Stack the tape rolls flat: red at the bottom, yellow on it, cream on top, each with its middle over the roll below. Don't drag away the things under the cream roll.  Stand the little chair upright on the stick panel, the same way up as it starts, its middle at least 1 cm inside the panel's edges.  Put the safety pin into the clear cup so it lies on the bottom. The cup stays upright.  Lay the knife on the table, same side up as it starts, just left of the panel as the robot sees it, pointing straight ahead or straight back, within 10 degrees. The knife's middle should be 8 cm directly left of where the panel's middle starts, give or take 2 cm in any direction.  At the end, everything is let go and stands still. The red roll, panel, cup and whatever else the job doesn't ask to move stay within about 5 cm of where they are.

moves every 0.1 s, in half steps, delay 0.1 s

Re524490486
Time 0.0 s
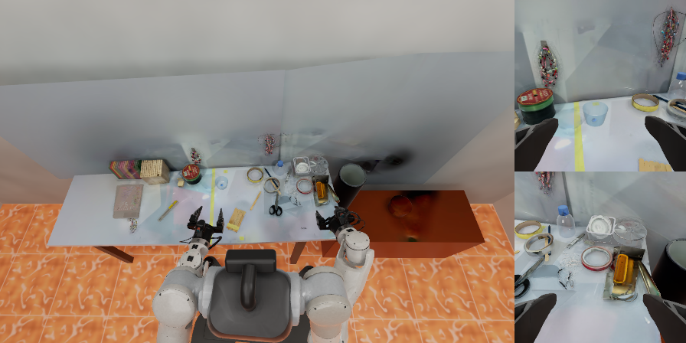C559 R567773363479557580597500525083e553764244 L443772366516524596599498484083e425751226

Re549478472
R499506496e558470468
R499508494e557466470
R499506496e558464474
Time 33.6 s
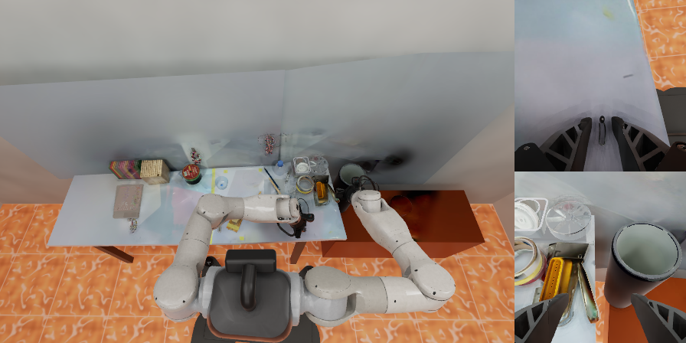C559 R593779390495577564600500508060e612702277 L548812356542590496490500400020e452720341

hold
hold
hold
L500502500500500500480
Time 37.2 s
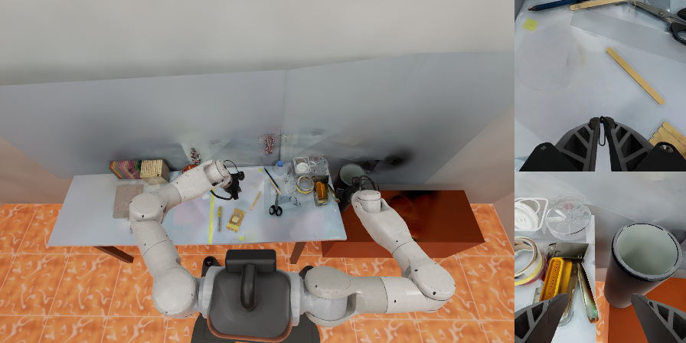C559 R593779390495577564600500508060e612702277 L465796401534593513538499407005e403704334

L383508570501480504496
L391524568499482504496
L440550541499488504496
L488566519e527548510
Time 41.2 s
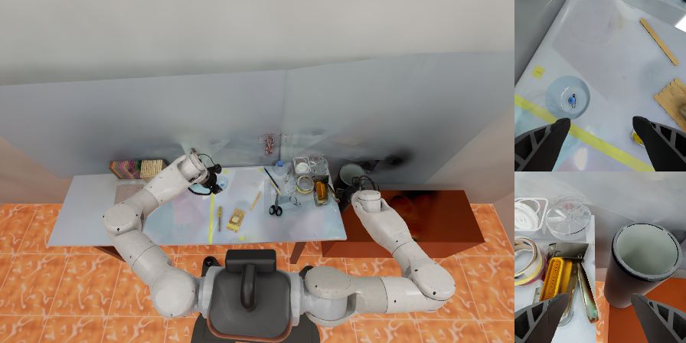C559 R593779390495577564600500508060e612702277 L447783399530594517549500413060e389699324

done
